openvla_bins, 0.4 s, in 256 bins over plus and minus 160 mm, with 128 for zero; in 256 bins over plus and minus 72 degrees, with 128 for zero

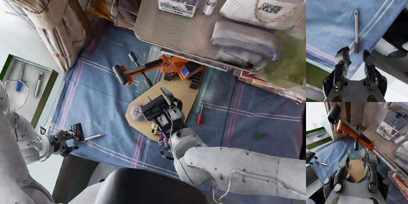R 11 -21 843, -43 -75 50, 84 -53 -8, 44. L -319 160 1138, 39 4 92, 29 94 -16, 37. Camera 1192, 0 -16 -99

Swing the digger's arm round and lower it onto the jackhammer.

125 123 131 128 128 128 94 128 128 128 128 128 128 81
